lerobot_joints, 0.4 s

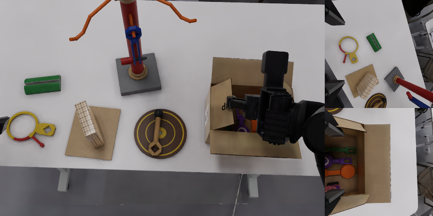R joints -20 -22 19 -102 -76 65 -58, 503 -170 119, 55 1 -84, 1 -100 0, 104. L joints 16 50 29 -128 26 79 -38, 380 438 217, 50 -20 -84, -36 -93 0, 107. Camera 137 33 861, 40 4 -91, 9 -100 0
{"right_j1.pos": -19.8, "right_j2.pos": -22.5, "right_j3.pos": 18.6, "right_j4.pos": -102.2, "right_j5.pos": -76.0, "right_j6.pos": 64.8, "right_j7.pos": -58.2, "right_grip.pos": 97, "left_j1.pos": 15.9, "left_j2.pos": 50.4, "left_j3.pos": 29.3, "left_j4.pos": -128.3, "left_j5.pos": 26.5, "left_j6.pos": 78.8, "left_j7.pos": -37.6, "left_grip.pos": 100}

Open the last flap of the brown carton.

{"right_j1.pos": -21.6, "right_j2.pos": -15.6, "right_j3.pos": 19.6, "right_j4.pos": -103.0, "right_j5.pos": -79.3, "right_j6.pos": 66.5, "right_j7.pos": -68.4, "right_grip.pos": 100, "left_j1.pos": 15.9, "left_j2.pos": 50.4, "left_j3.pos": 29.3, "left_j4.pos": -128.3, "left_j5.pos": 26.5, "left_j6.pos": 78.8, "left_j7.pos": -37.6, "left_grip.pos": 100}
